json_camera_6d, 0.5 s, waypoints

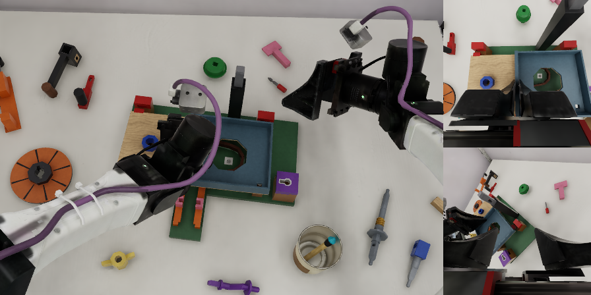R 151 -99 851, -75 -33 58, 66 -26 71, 89. L -64 -4 858, 6 -45 89, 99 11 -1, 8. Camera 863, 4 -44 -90
{"right": {"position": [0.151, -0.099, 0.851], "rotation": [0.082, -0.908, -0.410, 0.658, -0.259, 0.707], "gripper": 0.089}, "left": {"position": [-0.064, -0.004, 0.858], "rotation": [0.095, -0.886, -0.453, 0.993, 0.114, -0.014], "gripper": 0.008}}

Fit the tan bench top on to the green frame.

{"right": {"position": [0.151, -0.099, 0.851], "rotation": [0.082, -0.908, -0.410, 0.658, -0.259, 0.707], "gripper": 0.091}, "left": {"position": [-0.060, -0.006, 0.862], "rotation": [0.101, -0.880, -0.464, 0.992, 0.125, -0.020], "gripper": 0.000}}
